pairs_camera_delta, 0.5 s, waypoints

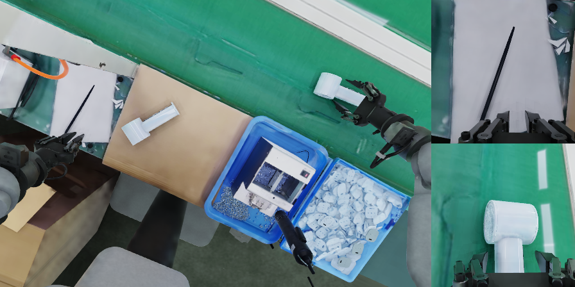R 349 -144 729, -32 -59 74, 37 -79 -48, 63. L -375 -22 717, 8 -42 90, 96 27 4, 22. Camera 760, 1 17 -98

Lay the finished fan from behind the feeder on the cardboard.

R: position x=-1 y=+2 z=+1 rotation rx=-0.1 ry=-0.1 rz=+0.0 grip=+1 | L: position x=+8 y=+53 z=+12 rotation rx=-5.8 ry=+0.0 rz=-10.3
